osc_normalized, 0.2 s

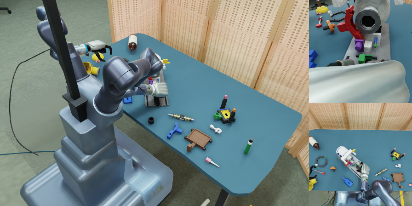R 405 14 50, 37 79 -49, 88 -47 -10, 25, tips -10 92 118, -27 114 147, -30 77 98, -43 78 81, -58 81 72. L 339 373 128, 37 -45 -82, 93 13 35, 56, tips -2 84 128, 14 128 150, 17 78 90, 32 83 76, 51 85 69. Camera -399 -758 994, 52 50 -69, 70 -71 1

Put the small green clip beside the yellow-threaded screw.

[0.016, 0.026, -0.018, 0.000, 0.000, 0.000, 0.51, 0.000, 0.000, 0.000, 0.000, 0.000, 0.000, 0.000, 0.000, 0.000, 0.000, 0.000, 0.000, 0.000, 0.000, 0.000, 0.000, 0.000, 0.000, 0.000, 0.000, 0.000, -0.26, 0.000, 0.000, 0.000, 0.000, 0.000, 0.000, 0.000, 0.000, 0.000, 0.000, 0.000, 0.000, 0.000, 0.000, 0.000]
